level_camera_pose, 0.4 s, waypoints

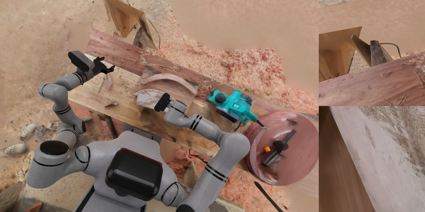R 126 829 -116, 20 97 -13, 57 0 82, 38. L -277 782 149, 36 81 47, 77 3 -64, 64. Camera 908, 0 99 -10, 100 0 0
R532707221520597487557500582038 L431695287536581547577503436064

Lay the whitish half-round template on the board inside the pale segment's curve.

R533709219516598485565500576000
